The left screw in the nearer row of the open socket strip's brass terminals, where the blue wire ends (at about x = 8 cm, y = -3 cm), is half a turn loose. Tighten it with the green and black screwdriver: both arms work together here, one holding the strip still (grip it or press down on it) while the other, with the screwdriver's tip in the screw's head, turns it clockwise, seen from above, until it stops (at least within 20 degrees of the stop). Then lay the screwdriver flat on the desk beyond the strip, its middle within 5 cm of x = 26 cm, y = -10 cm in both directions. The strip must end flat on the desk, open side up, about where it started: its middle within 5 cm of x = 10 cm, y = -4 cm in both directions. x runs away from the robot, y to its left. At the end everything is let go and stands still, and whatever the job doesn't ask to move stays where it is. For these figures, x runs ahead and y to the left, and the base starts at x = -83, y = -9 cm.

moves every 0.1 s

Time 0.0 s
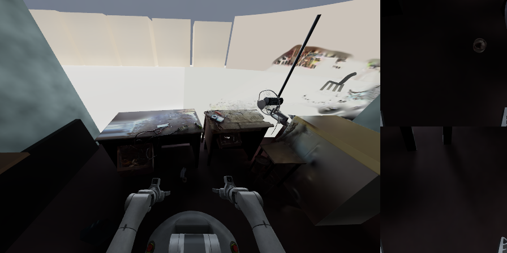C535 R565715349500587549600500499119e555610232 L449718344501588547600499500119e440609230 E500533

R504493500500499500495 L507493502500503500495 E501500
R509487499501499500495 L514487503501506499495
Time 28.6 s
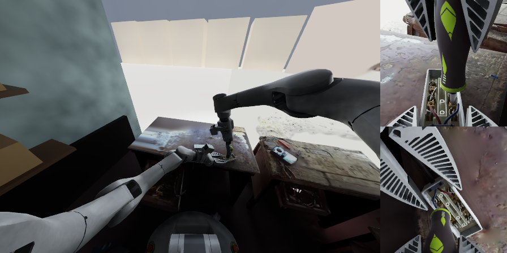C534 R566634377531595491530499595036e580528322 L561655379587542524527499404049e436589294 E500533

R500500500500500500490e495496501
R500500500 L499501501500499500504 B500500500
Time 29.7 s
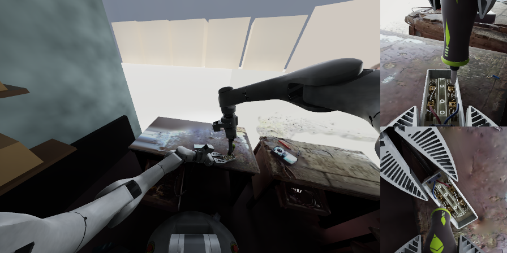C534 R569625377526597497531494595036e590522319 L561655379587542525528499404049e436589293 E500533

R530464519519510517490e573481460 L500501500
R538478531521515522490e573502451 L500502500
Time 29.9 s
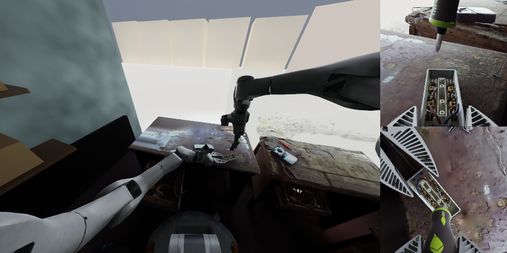C534 R573620380518598505537488592036e601519313 L561655379587542525528499404049e436589293 E500533

R538496538523518525490 L500503500
R536512534523518525490 L500503500
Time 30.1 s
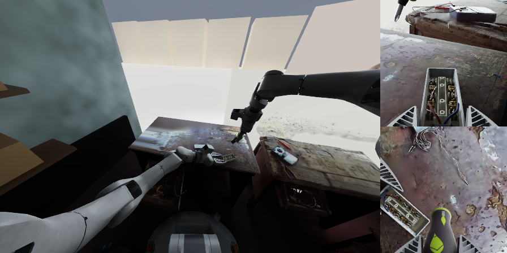C534 R581617391498597526553479582036e617525300 L561655379587542525528499404049e436589293 E500533

R535532524522517525490 L500503500
R532538521522516526490 L500503500
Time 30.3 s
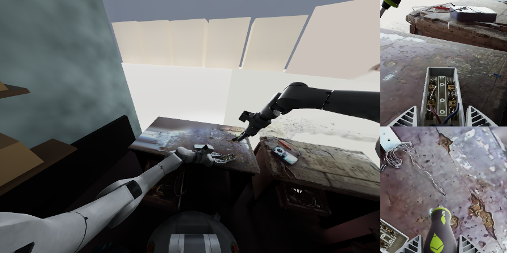C534 R586620396489592538562476575036e624532290 L561656380587542525528499404049e437589293 E500533

R527540515520514524490 L500503500
R523538513519512521490 L500503499
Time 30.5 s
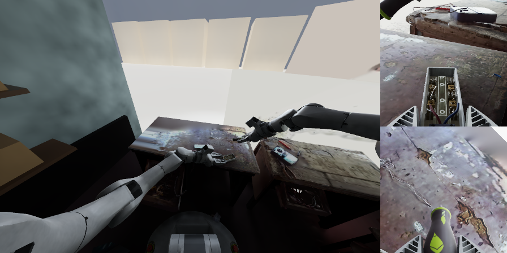C534 R591627401478582553573478565036e630540277 L561656380588541525528499404049e437589294 E500533

R518536509516509518490 L500502499
R516534507515507517490 L500502499
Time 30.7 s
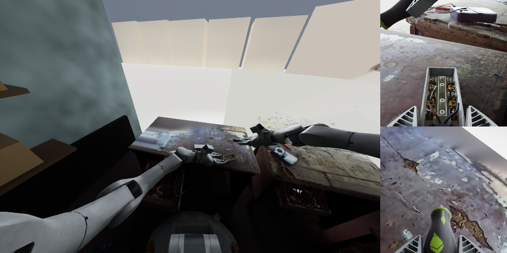C534 R595635404470568566581481556036e631545269 L561656380588541525528499404049e437589294 E500533

R512531507514505516490 L500503499
R511533505513505515490 L500502499
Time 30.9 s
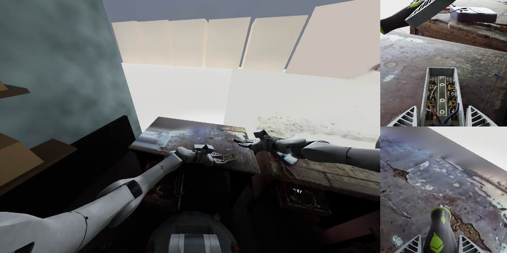C534 R598640406466558574585485551036e630550268 L561656380588541525528499404049e437589294 E500533

R507532503512503514490 L499502499
R505533501511502514490 L499502499
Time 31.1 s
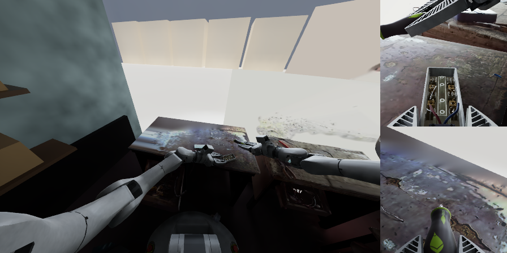C534 R599643408463550579587488548036e629554269 L561656380588541525528499404049e437589294 E500533

R503531497508501512490 L499502499
R500527495507501509490 L499502499
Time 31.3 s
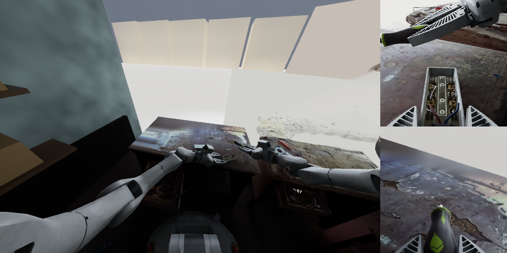C534 R601649408460541582588493547036e625563271 L561656380588541525528499404049e437589294 E500533

R500520495505500507490 L500502499
R499518493503500506490 L500502499
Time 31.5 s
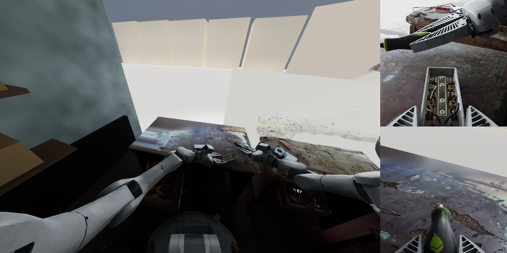C534 R601652407458536584589496546036e621570272 L561656380588541525528499404049e437589294 E500533

R500512495502500504490 L499502499
R499508496 L499502499
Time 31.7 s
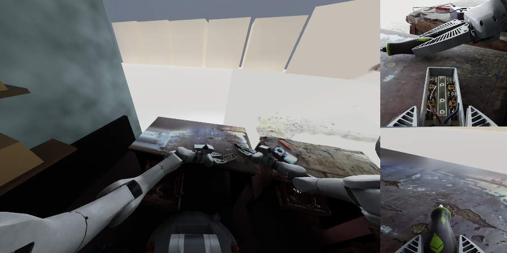C534 R601655406457533584589498546036e618575273 L561656380587541525528499404049e437589294 E500533

R500502499 L499502499
L499502499
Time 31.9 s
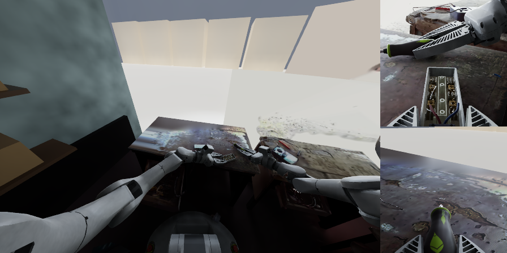C534 R601656406457533584589498546036e617576273 L561656380587541525528499404049e437589294 E500533

L499502499
L499502499
L499502499
L499502499
L499502499
L499502499
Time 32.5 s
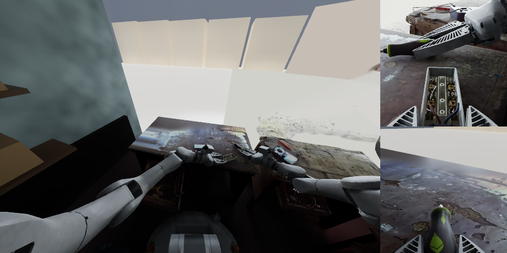C534 R601656406457533584589499546036e617576272 L561656380587541525528499404049e437589294 E500533

R500499500500500500515 L499502499500500501516
R500499500500500500515 L499502499500500501516
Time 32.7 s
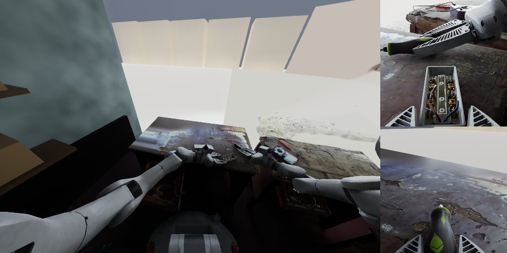C534 R601656406457533584589499546041e617576272 L560656380587542525528499404058e437589294 E500533

R501499500500500500515 L500501499500500500511
R500499500500500500505
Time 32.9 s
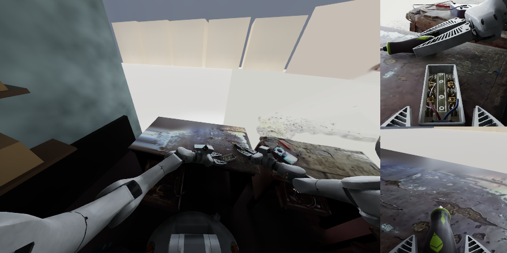C534 R601656406457533584589499546049e617576272 L560657380587542525528499404063e437589294 E500533

hold
hold
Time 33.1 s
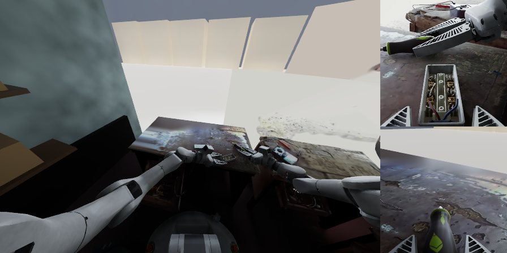C534 R601655406457533584589499546049e617576272 L560657379587542525528499404063e437589294 E500533

hold
R501495498499500499510 L499493499500500502505
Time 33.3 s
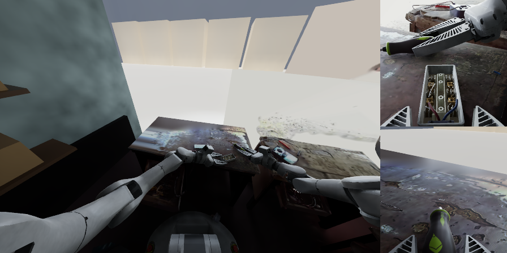C534 R601655406457533584589499546051e618575272 L560656379587542525528499404064e436589293 E500533

R502489496498500498510 L496487499499500503505
R509478487494501497515 L485477497498500507507
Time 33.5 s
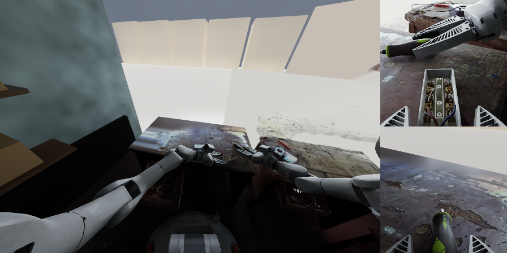C534 R601653404457536583588498547060e622569270 L559653379586545525528499404068e434589293 E500533

R514469480491501496511 L476471495497500509505
R520462477491501495512 L471468492497500510505
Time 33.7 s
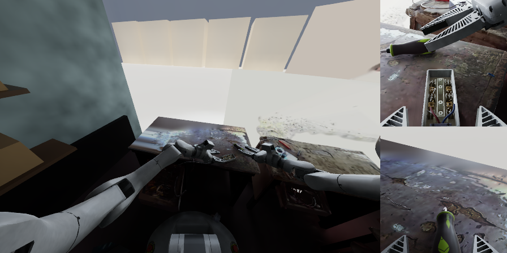C534 R603648399458543580588499547068e628559265 L554648377582552524528499404071e429587293 E500533

R521464476491501495507 L468470492497500510500
R517475481493501496500 L476477494498501508500
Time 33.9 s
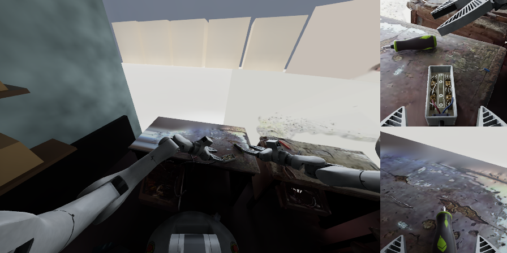C534 R606642394460549577588499547073e632551260 L549643376579558523528499404073e425585294 E500533

R513483489496501498500 L485484497499500505500
R506487498 L493491498
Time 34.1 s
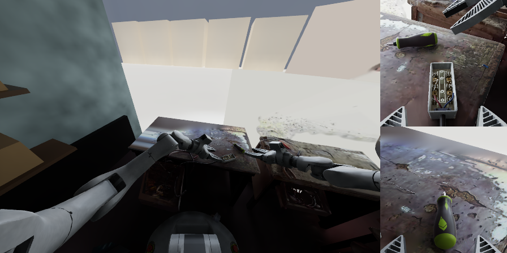C534 R608644389461553575589500546073e632548257 L546641375577560522528499404073e423583294 E500533

R501478513503500500500 L498495499
R499486510 L500497500
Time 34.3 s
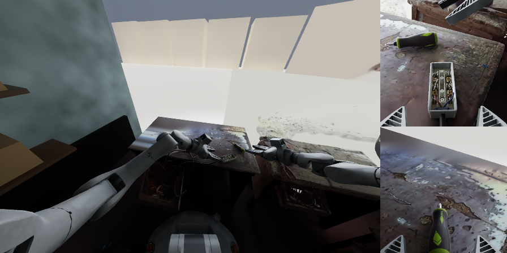C534 R609639392461552576589499546073e633546258 L546640375577560522529499404073e423583294 E500533

R499498501 L500497499
L500497499
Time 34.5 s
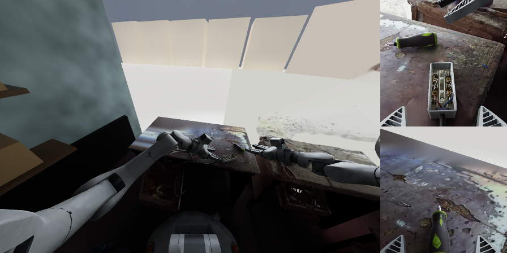C534 R609638393461551576589498546073e633546258 L546640375577560522529499404073e423583294 E500533

R499501499 L500498500
hold
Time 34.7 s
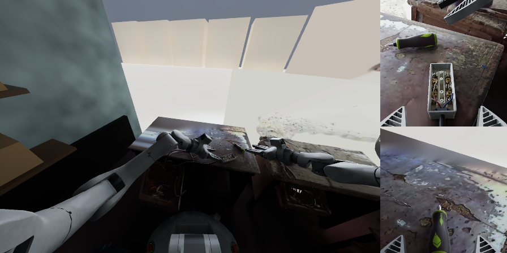C534 R609638393461551576589498546073e633546258 L546639375577560522529499404073e423583294 E500533

hold
hold
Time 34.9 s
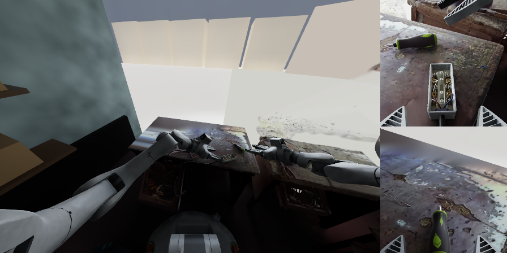C534 R609638393461551576589499546073e633546258 L546639375577560522529499404073e423583294 E500533

hold
hold
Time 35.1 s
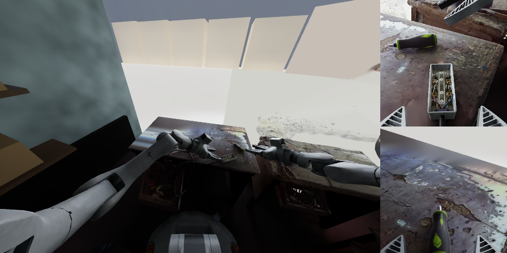C534 R608638393461551576589499546073e633546258 L546639375577560522529499404073e423583294 E500533

hold
hold
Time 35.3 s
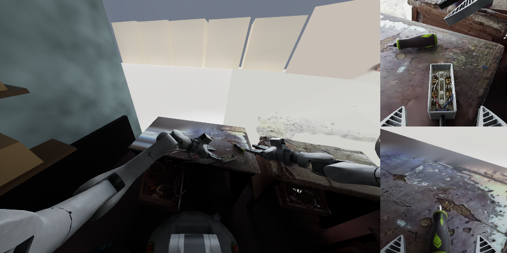C534 R608638393461551576589499546073e633546258 L546639375577560522529499404073e423583294 E500533

hold
hold
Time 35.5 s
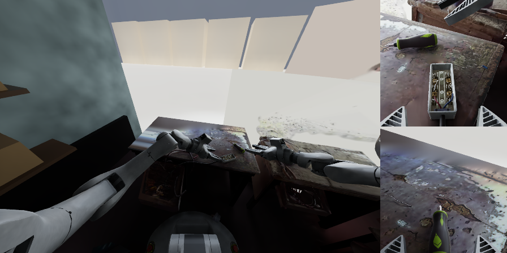C534 R608638393461551576589499546073e633546258 L546639375577560522529499404073e423583294 E500533

hold
hold
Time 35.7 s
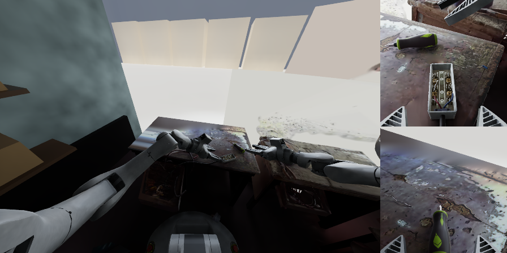C534 R608638393461551576589499546073e633546258 L546639375577560522529499404073e423583294 E500533

done
